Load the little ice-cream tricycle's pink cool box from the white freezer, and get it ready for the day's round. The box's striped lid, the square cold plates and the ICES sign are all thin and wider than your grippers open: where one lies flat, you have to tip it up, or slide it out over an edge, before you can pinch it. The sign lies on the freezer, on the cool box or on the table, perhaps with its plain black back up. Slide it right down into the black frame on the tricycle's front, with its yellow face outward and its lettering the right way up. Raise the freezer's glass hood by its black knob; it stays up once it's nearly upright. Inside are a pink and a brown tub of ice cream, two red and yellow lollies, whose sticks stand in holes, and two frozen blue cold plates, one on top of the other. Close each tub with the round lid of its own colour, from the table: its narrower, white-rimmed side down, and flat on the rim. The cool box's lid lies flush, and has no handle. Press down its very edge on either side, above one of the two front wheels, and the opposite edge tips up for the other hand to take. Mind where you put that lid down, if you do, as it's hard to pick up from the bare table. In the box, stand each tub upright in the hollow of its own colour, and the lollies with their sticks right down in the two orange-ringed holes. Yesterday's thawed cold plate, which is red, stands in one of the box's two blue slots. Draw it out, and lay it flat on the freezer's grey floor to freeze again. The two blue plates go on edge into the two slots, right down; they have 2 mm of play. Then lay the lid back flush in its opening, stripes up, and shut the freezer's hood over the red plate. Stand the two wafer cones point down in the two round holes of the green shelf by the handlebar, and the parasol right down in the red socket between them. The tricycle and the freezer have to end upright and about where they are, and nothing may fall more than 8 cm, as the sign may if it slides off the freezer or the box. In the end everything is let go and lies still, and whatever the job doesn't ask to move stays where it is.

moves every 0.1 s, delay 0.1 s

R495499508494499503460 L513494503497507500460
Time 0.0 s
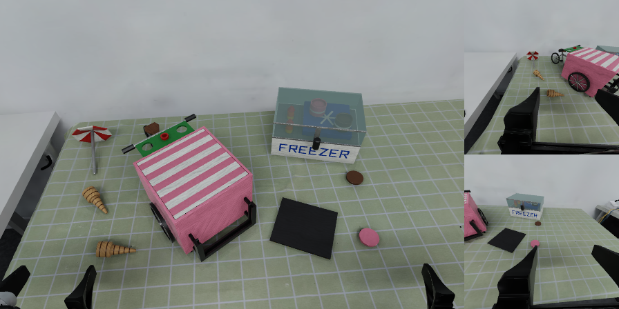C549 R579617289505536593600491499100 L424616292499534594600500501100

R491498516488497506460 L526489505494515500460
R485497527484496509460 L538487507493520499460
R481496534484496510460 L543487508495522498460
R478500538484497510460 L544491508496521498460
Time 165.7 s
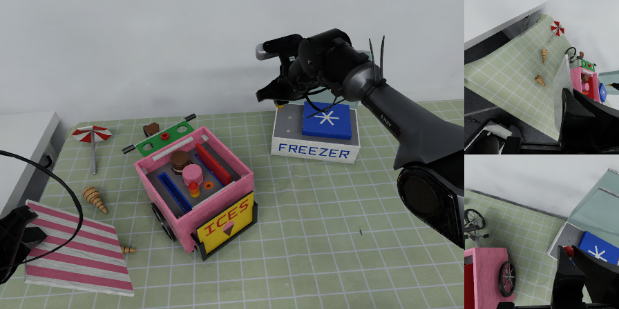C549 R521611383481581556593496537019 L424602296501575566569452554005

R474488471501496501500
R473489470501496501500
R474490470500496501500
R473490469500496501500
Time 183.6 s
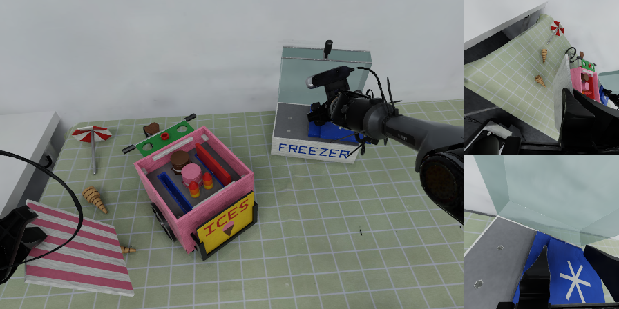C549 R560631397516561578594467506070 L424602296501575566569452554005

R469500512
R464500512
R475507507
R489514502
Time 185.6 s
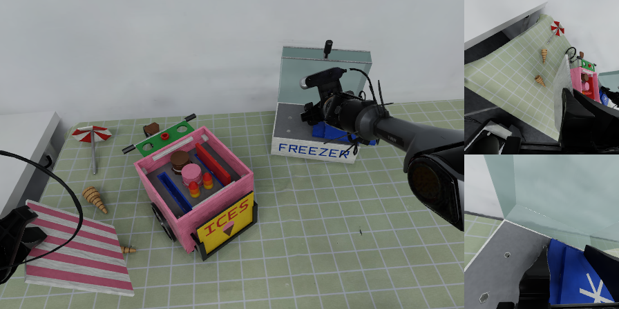C549 R557633401512560579595470509070 L424602296501575566569452554005

R516504497498502497500
R514504497498502497500
R513504497498503497500
R513505497498503497500
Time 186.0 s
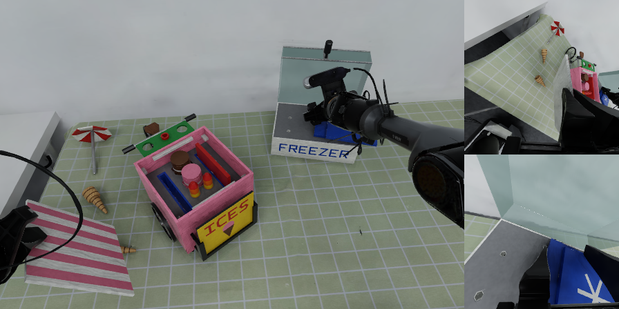C549 R558633400512560579595470509070 L424602296501575566569452554005

R513504497498503497500
R512504497498503497500
R512505497498503498500
R510505497498502498500
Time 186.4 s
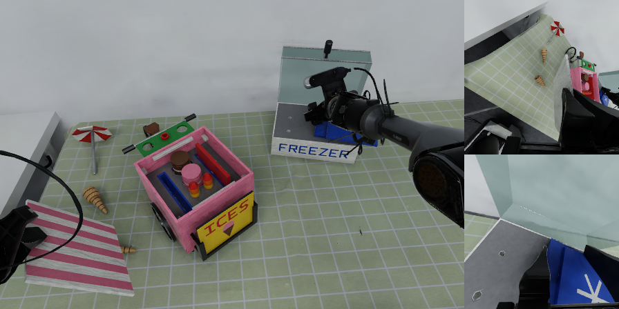C549 R559633400513560579595469509070 L424602296501575566569452554005

R508505498
R506505498
R504505498
R503505498
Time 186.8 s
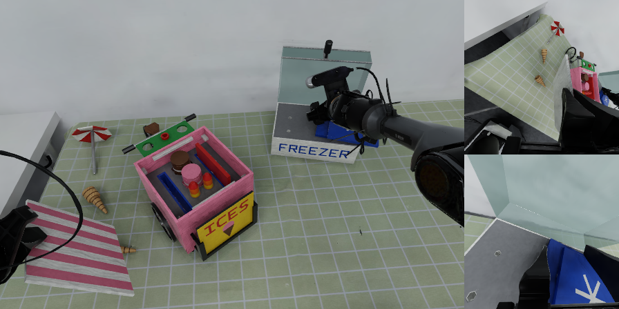C549 R560632400514560579595469508070 L424602296501575566569452554005

R503505498
R503504499
R502504499
R502504499
R502504499
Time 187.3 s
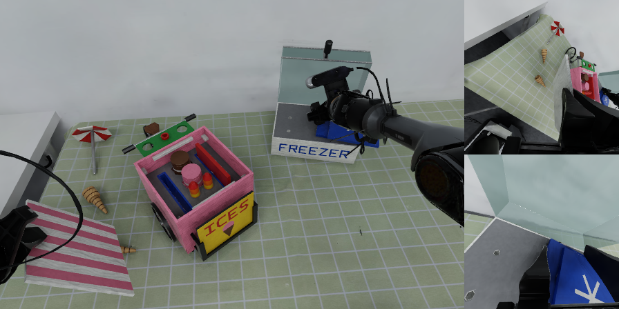C549 R560632400514560578594468508070 L424602296501575566569452554005

R502504499
R502503498
R502501497
R505501496
R506501496
R504501497
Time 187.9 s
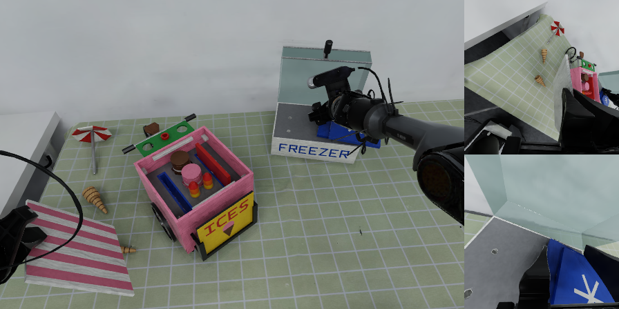C549 R561632399515561578594467508070 L424602296501575566569452554005

R501502498
R499502499
R498502500
R497502500
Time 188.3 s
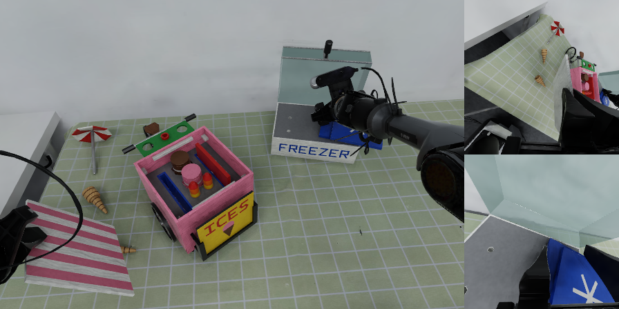C549 R563632399515561578594467507070 L424602296501575566569452554005

R497502500
R498502500
R497502500
R500502499
R503502498
R503502498
R501502499
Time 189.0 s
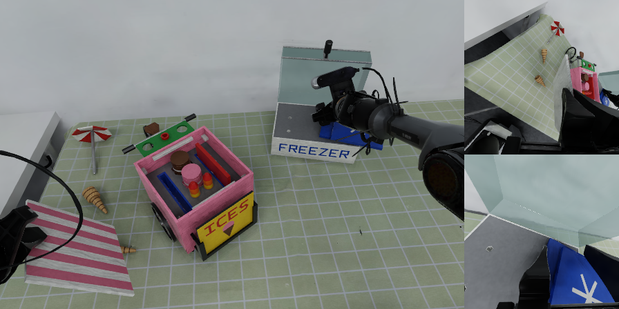C549 R564632398515561578594468507070 L424602296501575566569452554005

R499502500
R499502500
R499502500
R499502500
R498502500
R499502500
R499502500
R492502501
R485502502
R483496502
R481490502
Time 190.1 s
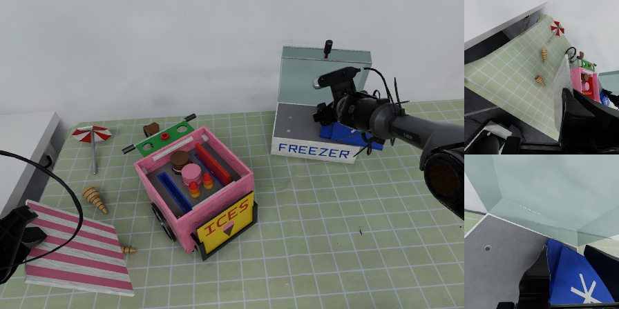C549 R564632398517561577594466506070 L424602296501575566569452554005

R482480502
R482472503502497503500
R488472494504499510516
R494471486507500519516
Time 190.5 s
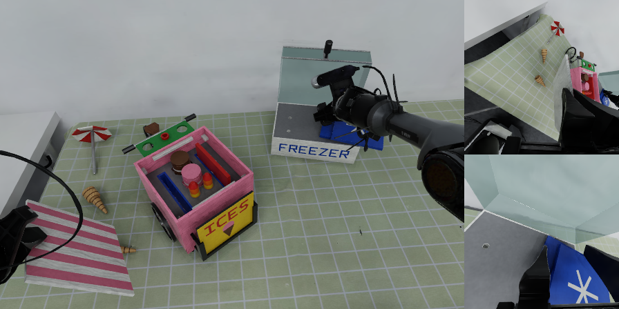C549 R565631396520565573594465506077 L424602296501575566569452554005

R499471483509502525508
R498469486512502528500
R497466490513502529500
R497464493514501529500
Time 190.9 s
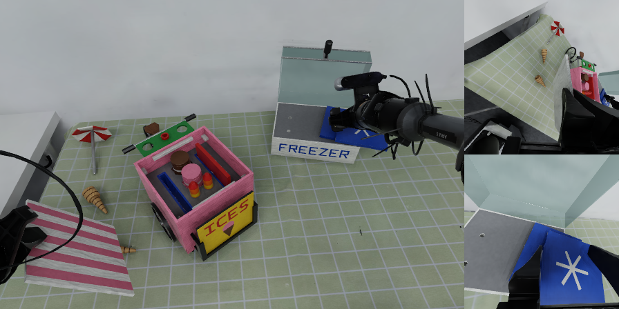C549 R571631387514567573599483497085 L424602296501575566569452554005

R498464495515500528500
R497465496515500529500
R496466497515501529500
R496466498515501529500
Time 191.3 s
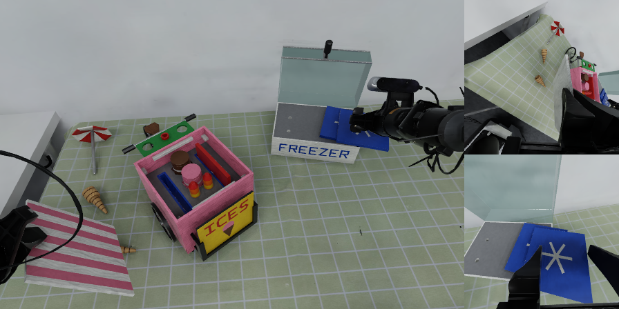C549 R579629381502564577599511489085 L424602296501575566569452554005

R497466499515501529500
R497466500515500528500
R496467501515499527500
R495468501515499527500
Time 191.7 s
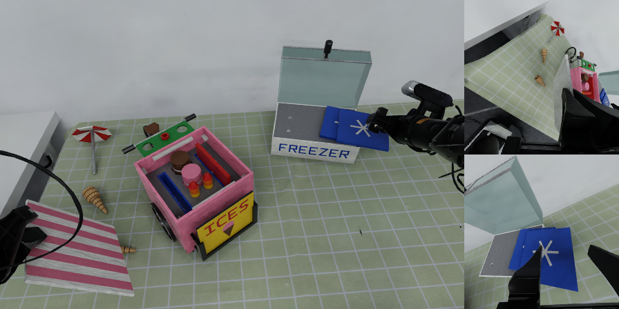C549 R585629377494559581592535481085 L424602296501575566569452554005

R494469502515499527500
R494469503514499527500
R492471504514498527500
R491475504513498527500
